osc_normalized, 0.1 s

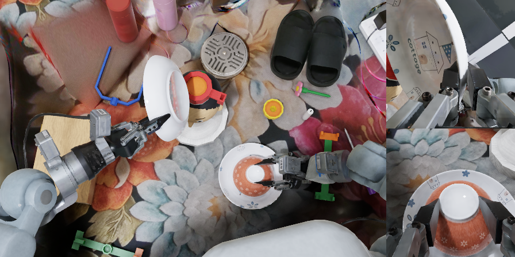R 243 -141 100, 19 74 -64, 97 -26 -1, 46. L 364 62 446, 33 -93 -17, -60 -35 72, 10. Camera 118 64 1436, 21 -5 -98, -24 -97 0

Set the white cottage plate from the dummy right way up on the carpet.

[0.000, 0.000, 0.000, 0.000, 0.000, 0.000, 1.00, -0.021, 0.018, -0.007, 0.102, -0.074, -0.048, 1.00]
